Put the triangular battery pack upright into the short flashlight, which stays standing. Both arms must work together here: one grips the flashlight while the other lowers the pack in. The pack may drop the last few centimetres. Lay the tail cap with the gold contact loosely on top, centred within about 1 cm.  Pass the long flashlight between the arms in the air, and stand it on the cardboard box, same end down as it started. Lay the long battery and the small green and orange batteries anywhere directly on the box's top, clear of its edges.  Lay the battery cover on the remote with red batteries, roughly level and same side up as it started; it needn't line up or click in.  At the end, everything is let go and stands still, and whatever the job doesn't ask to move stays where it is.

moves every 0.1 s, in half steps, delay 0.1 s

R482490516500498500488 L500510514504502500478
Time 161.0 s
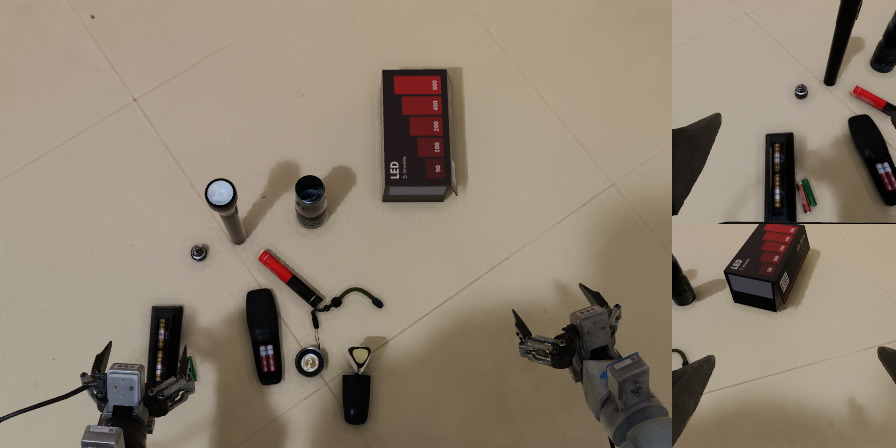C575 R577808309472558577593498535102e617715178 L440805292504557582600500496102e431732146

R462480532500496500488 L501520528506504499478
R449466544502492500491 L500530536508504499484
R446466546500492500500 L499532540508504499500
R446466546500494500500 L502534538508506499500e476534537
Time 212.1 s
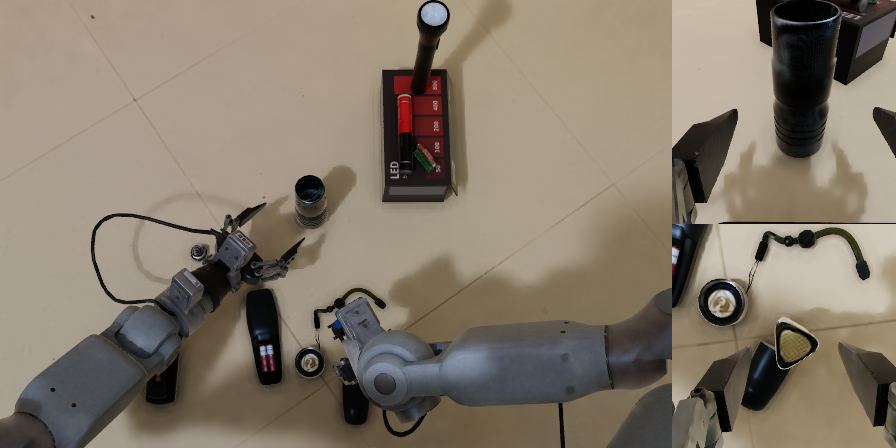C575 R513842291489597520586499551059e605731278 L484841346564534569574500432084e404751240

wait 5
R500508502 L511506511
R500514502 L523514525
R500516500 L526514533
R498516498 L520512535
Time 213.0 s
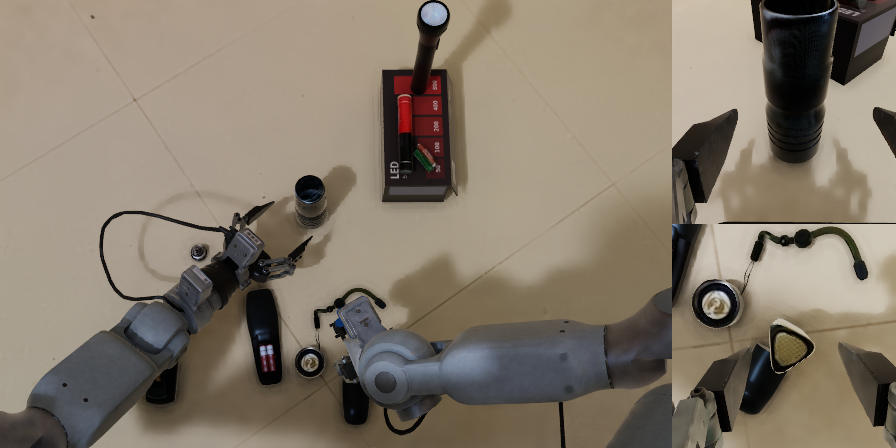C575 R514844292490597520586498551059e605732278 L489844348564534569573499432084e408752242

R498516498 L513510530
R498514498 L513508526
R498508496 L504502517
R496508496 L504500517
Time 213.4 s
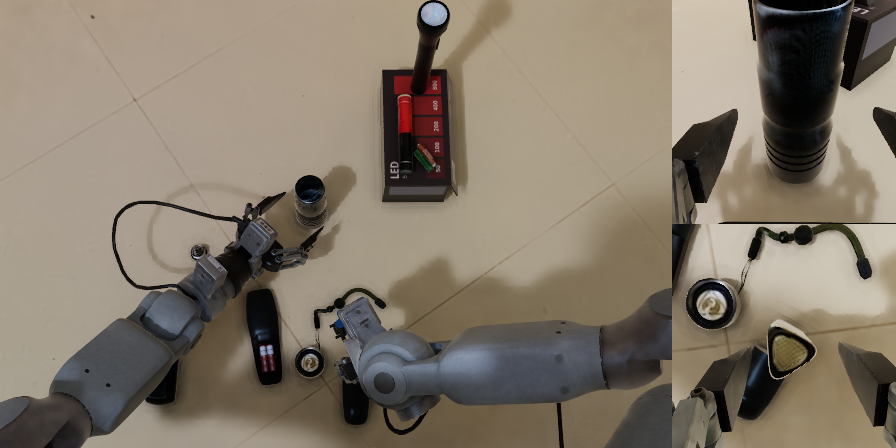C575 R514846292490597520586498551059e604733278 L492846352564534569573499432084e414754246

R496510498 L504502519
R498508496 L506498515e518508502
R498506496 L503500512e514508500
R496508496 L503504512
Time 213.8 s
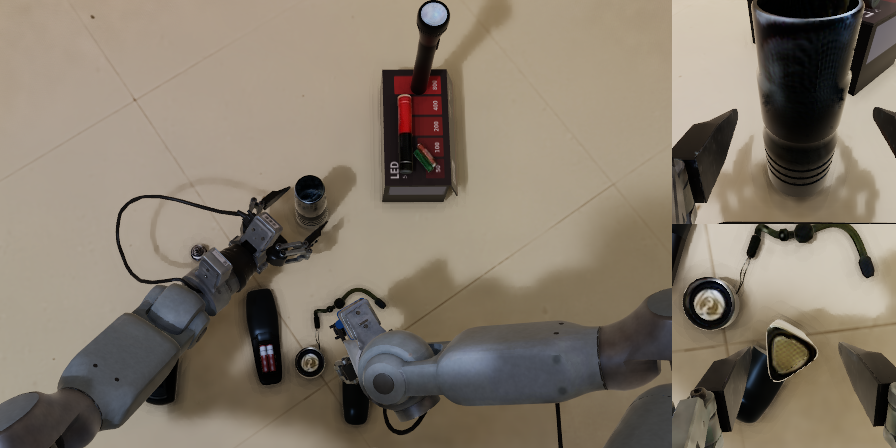C575 R514847292490597520586498551059e604733278 L493846355564534569573500432084e417755247

R498508496 L505504509
R498508496 L505500511
R498506498 L504498515
R496506498 L505498513
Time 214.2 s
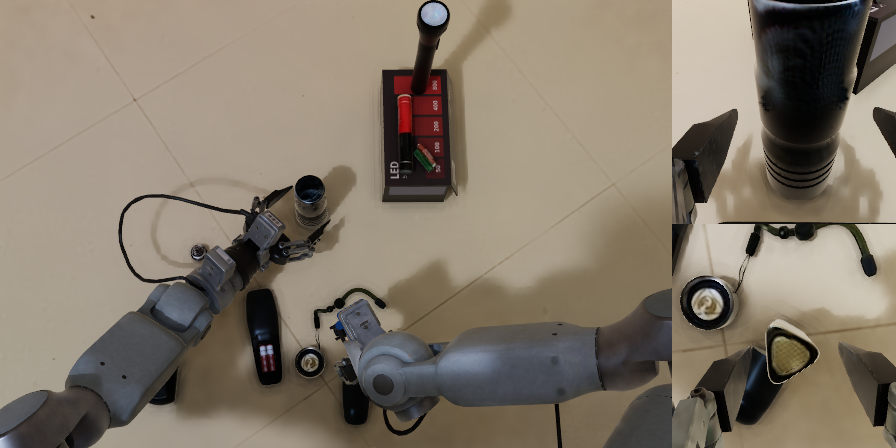C575 R514849292490597520586498551059e603733278 L495848356564534569573499432084e419755248

R496506498 L501496510
R496504496500500502460 L497496508500500500460
R498502496500500502460 L499496508500500500460
R500502496500500500460 L497496506502500500460
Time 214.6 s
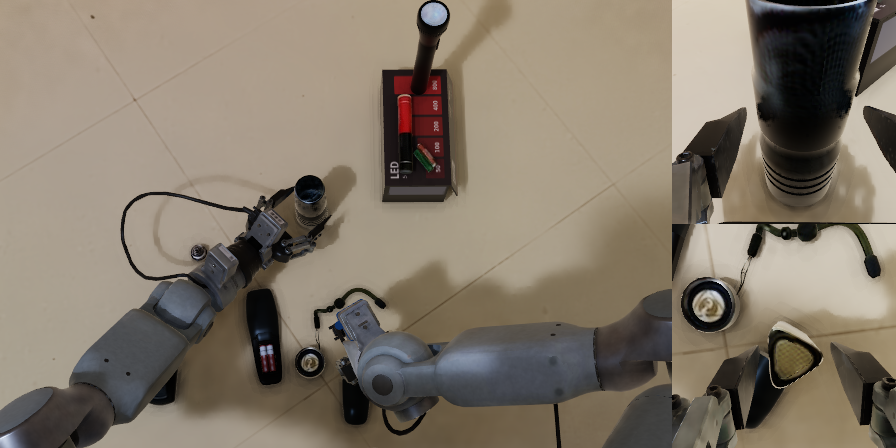C575 R514849292489597520586499551032e603734278 L495848356564534569573499432054e420756249

R500502496500500500469 L499496506502498500460
R500502496500500500468 L500496504500500500460
R500500496500500500468 L504496500500500498460
L500496502502500498460
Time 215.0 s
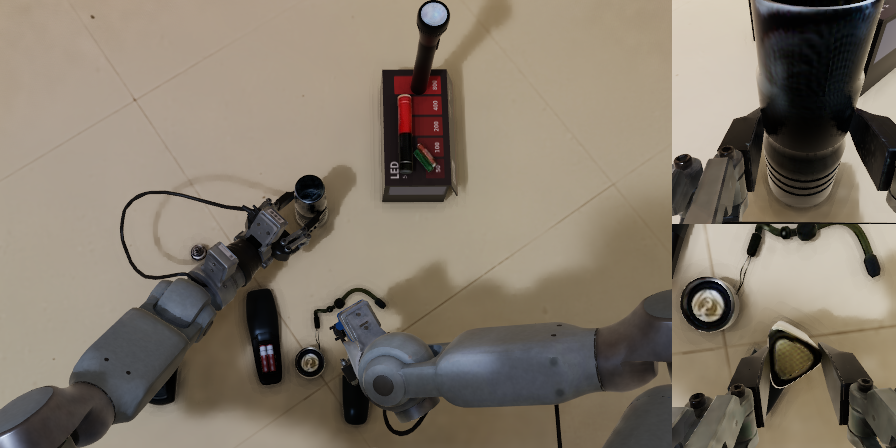C575 R514849292489597521586499551032e603734277 L495848357564534569573499432050e420755249

hold
hold
hold
hold
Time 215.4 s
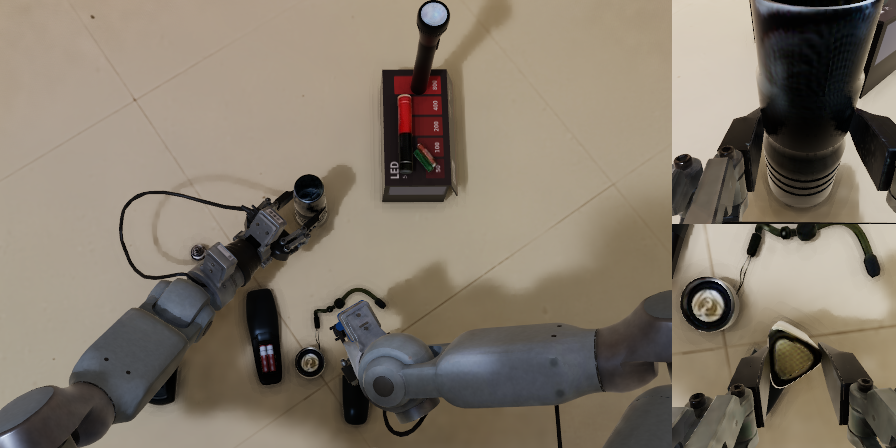C575 R514849292489597521586499551032e604733277 L495847357564533569573500432050e421756249

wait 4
R500472502498504500490
R500442504500508500490
R481410538504518502490
R471398559502528502490
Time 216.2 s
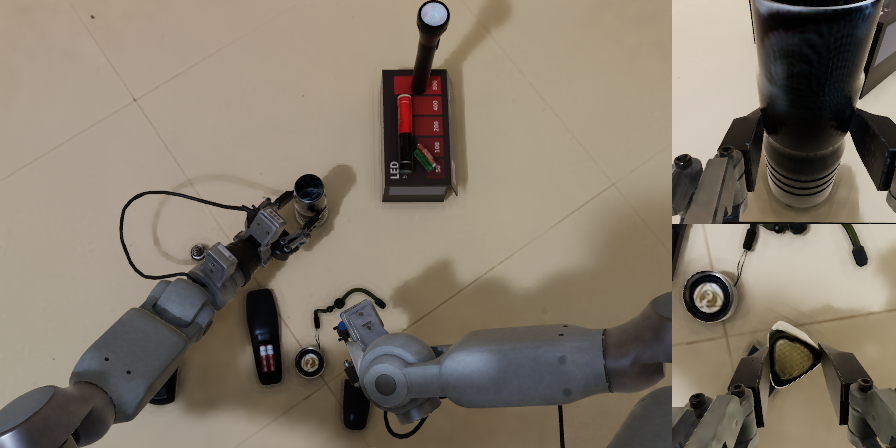C575 R515841292492598519590498544032e604732278 L495847357564533569573500432050e421756249

R464402580504530504490
R462414586505528505490e480502518
R466428585506524503490e473504521
R467436579504524502490
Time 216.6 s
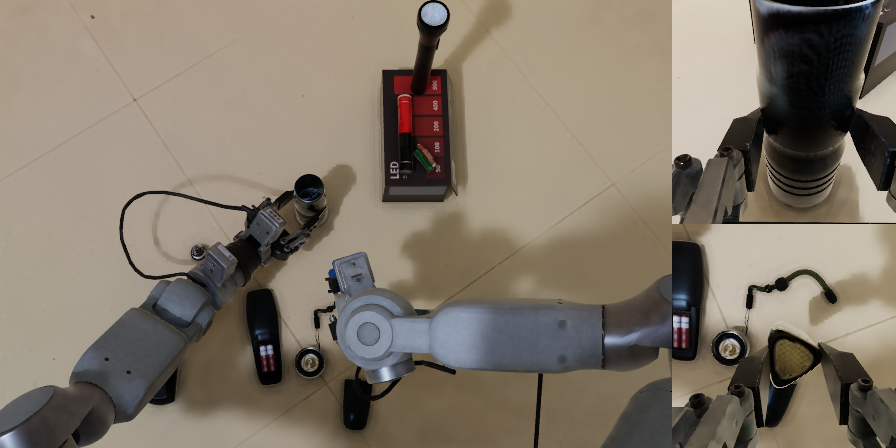C575 R509823307496598521597499523032e601731282 L495847357564533569573500432050e421756249

R473442579504524500490
R474442582504522502490
R475444580504522502490
R477444580504524500490e464468550
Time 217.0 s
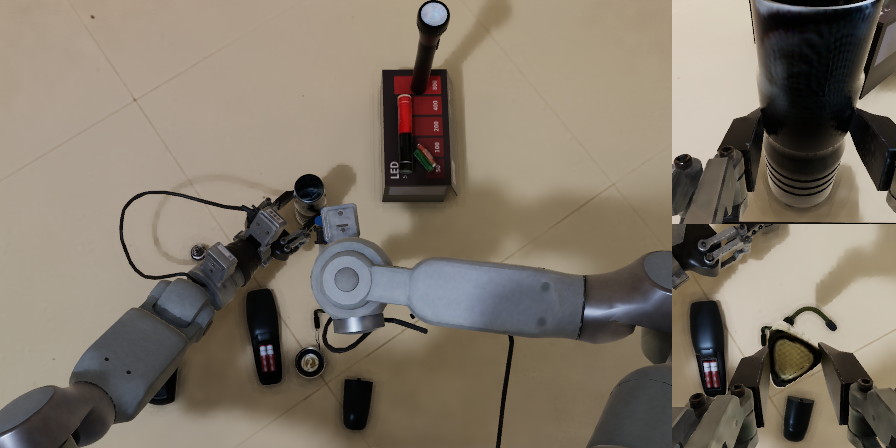C575 R505813320500598521600499507032e595729289 L495847357564533569573500432050e421756249

R473442577504518500490e465456556
R478440582506510501490
R479444578
R477444576e473448545
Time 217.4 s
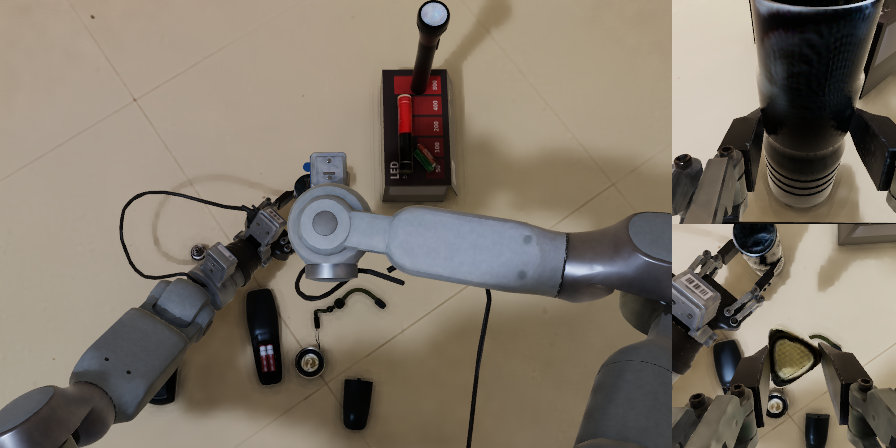C575 R501805331501598522600499501032e589723296 L495847357564533569573500432050e421756249

R475446576e470440547
R481450578
R479462574
R477470576e464452534
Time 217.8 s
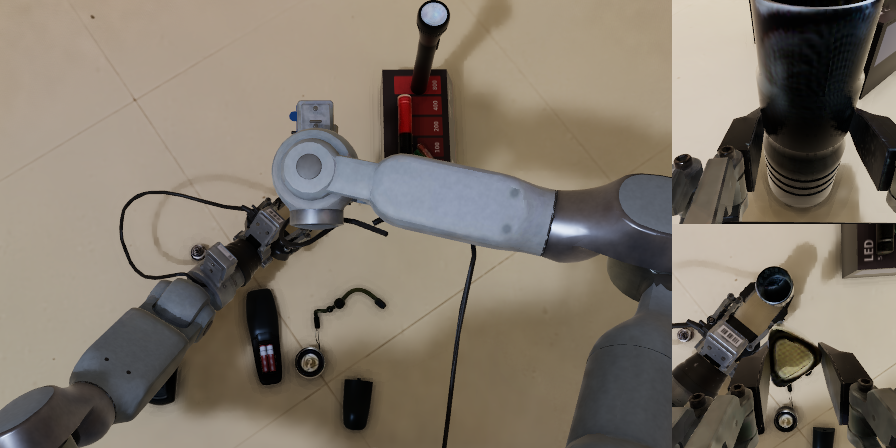C575 R497797344501598522600499501032e584715303 L495847357564533569573500432050e421756249

R480492568e466456530
R489512563
R494532536
R495536522
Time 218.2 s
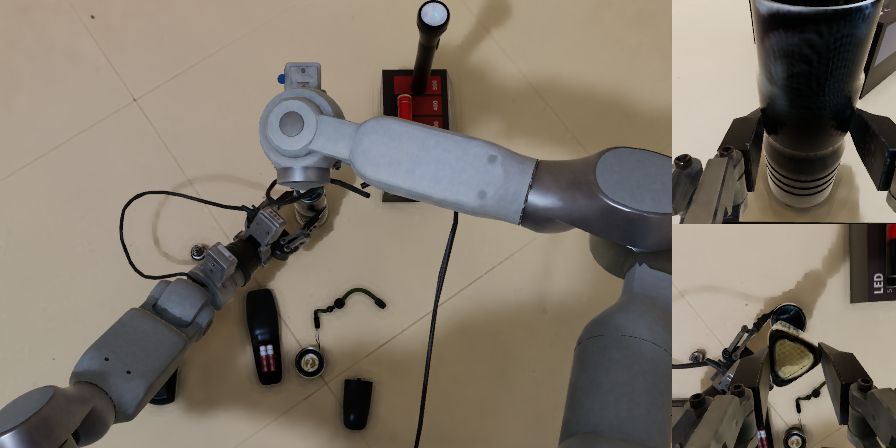C575 R494799354500597523600499501032e579710307 L495847357564533569573500432050e421756249

R499536508e487492507
R499530506e489488509
R501512510
R497508510
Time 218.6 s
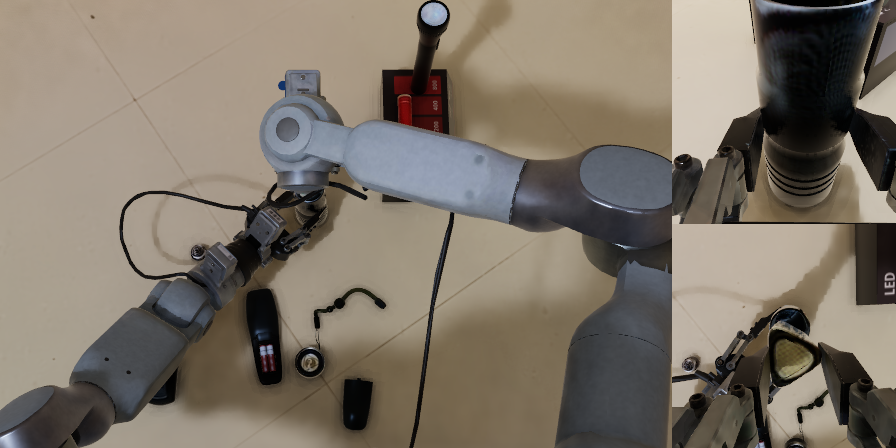C575 R494806354501598522600499501032e577711307 L495847357564533569573500432050e421756249

R495510509
R495510505
R497508506e491488507
R495508505e491486507
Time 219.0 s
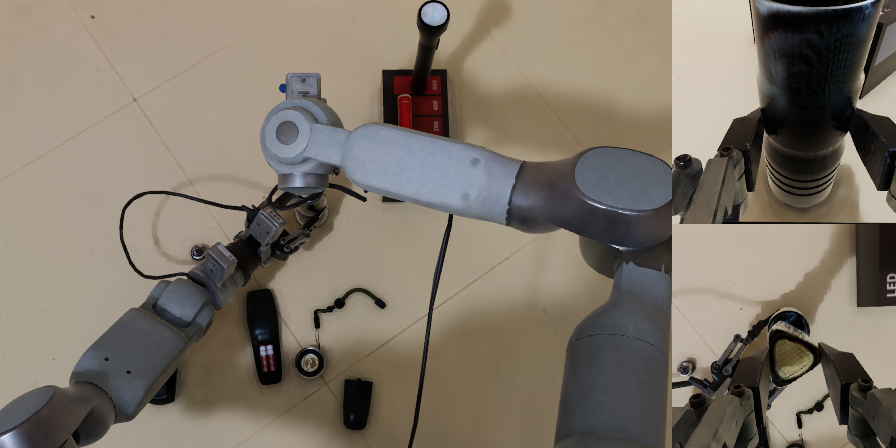C575 R494809354501598522600499500032e576711307 L495847357564533569573500432050e421756249

R499504510
R497504510
R495506507
R495506505
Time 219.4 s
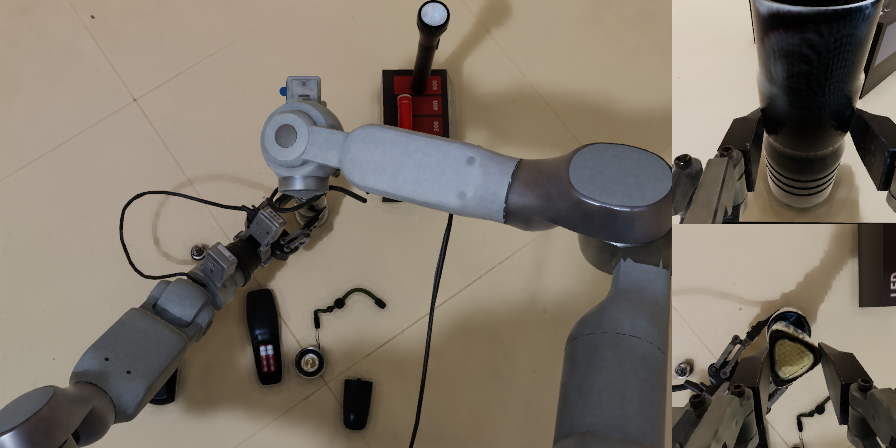C575 R494811354501597522600499501032e575710308 L495847357564533569573500432050e421756249

R497502506
R495496507
R495494507
R495494507
R497494506
R497496506
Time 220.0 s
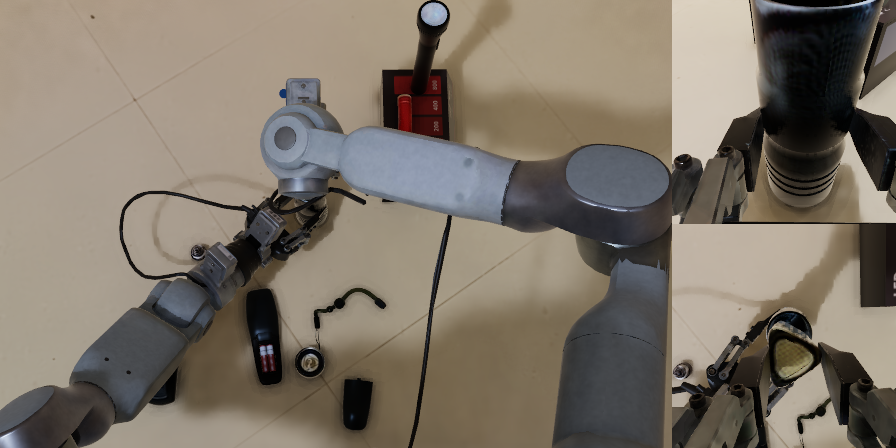C575 R494812355501597523600499501032e575711308 L495847357564533569573500432050e421756249

R498496504
hold
hold
hold
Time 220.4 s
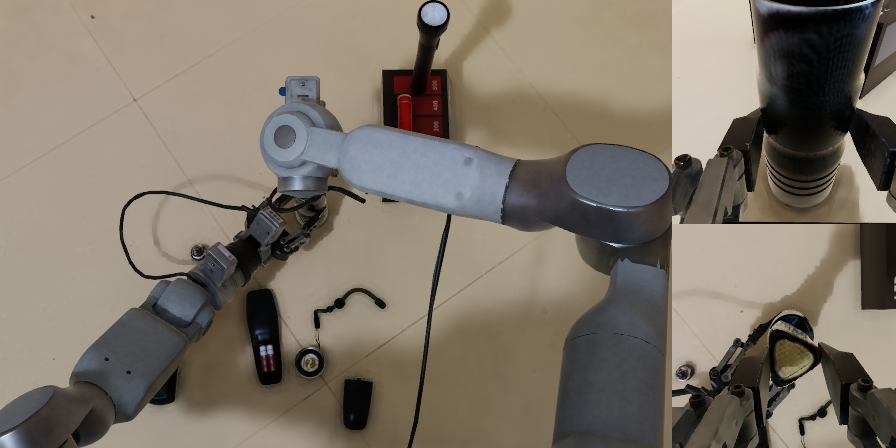C575 R494811355501597523600499500032e575711308 L495847357564533569573500432050e421756249

hold
R502506502
R502512504
R504514502
R504516498
R502518498
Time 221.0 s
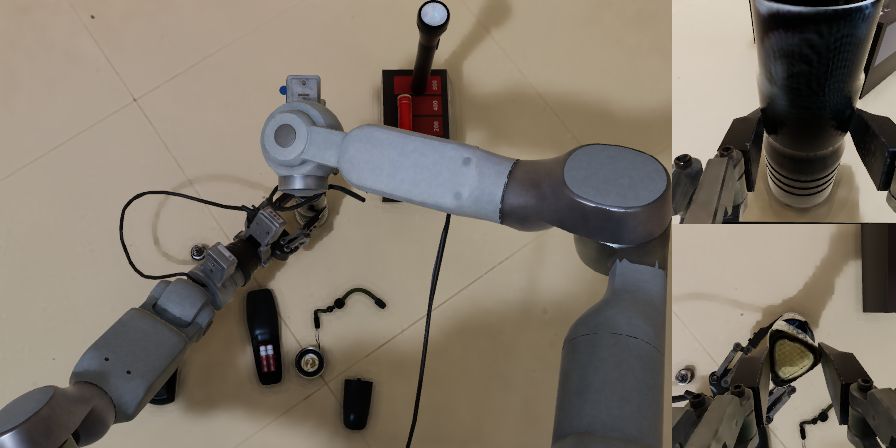C575 R494813356500597523600500500032e574711307 L495847357564533569573500432050e421756249

R502516496
R502516496
R502518496
R504518496
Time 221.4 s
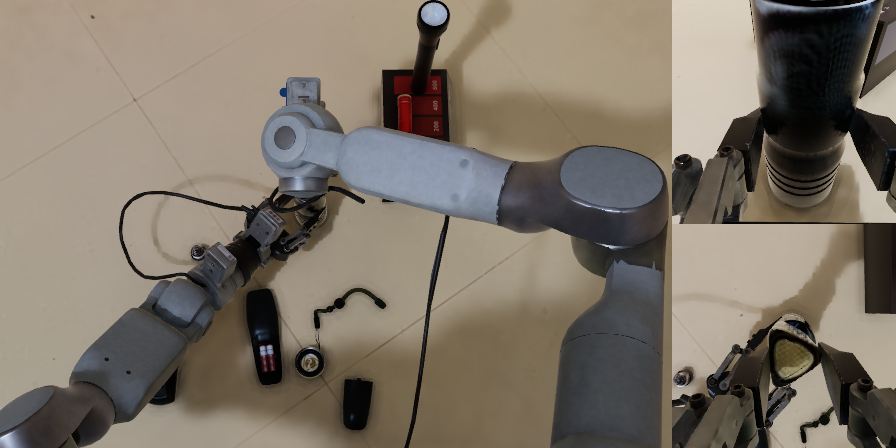C575 R493814357500597524600500501032e574712307 L495848357564534569574500432050e421756249

R500500500 L504498500
R500500500500500500490 L504498500
L504498500
hold
